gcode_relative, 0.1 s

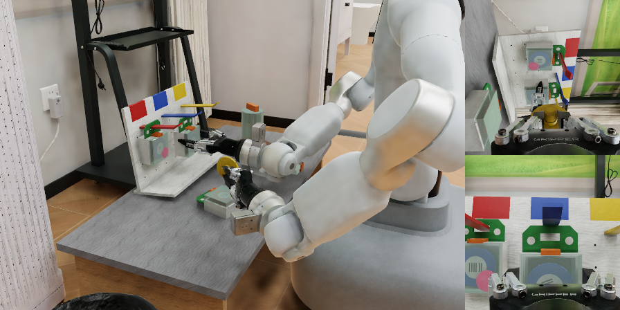R 617 22 396, 99 -2 10, -2 -100 2, 76. L 394 242 411, 76 -65 0, 0 0 100, 19. Camera -23 1165 877, 36 -85 -38, -92 -39 0

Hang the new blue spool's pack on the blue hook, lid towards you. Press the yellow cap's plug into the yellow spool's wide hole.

T1 G91 G1 X1.3 Y0.1 Z0.4 A0.0 B0.0 C0.0 S61.8
T2 G91 G1 X0.0 Y0.0 Z0.0 A0.0 B0.0 C0.0 S5.4
